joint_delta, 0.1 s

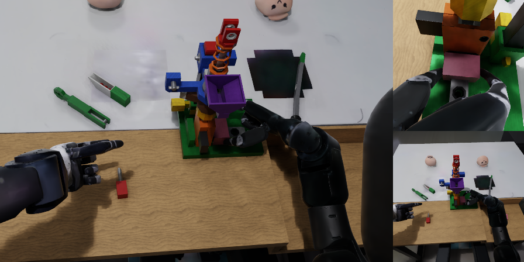R joints -35 7 -7 14 -53 12 49, 517 -18 41, -1 71 -70, 99 10 9, 49, tips -3 88 170, -5 155 186, -16 93 120, -33 96 122, -55 97 120. L joints -65 74 -81 -31 -129 4 52, 417 216 157, 43 -88 -19, 49 41 -77, 46, tips -1 105 160, -1 173 167, 8 104 106, 27 105 107, 46 109 110. Camera 3 195 849, 53 -16 -83, -9 -99 13

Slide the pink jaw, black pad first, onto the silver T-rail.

R499504493500493498503451t500500500i500500500 L500500500500500500500505t500500500i500499500
